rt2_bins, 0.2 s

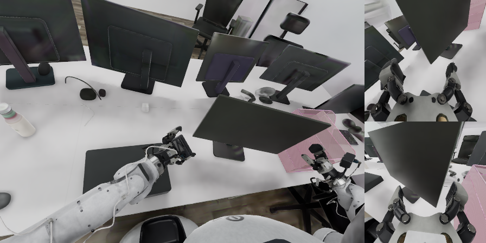R 323 -605 301, 92 39 4, 39 -92 0, 112. L 402 -10 283, 56 -83 -4, -78 -51 -37, 107. Camera 151 197 807, 52 -31 -80, -17 -95 26

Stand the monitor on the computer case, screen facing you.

0 128 119 125 130 122 129 18 143 111 135 111 134 121 30
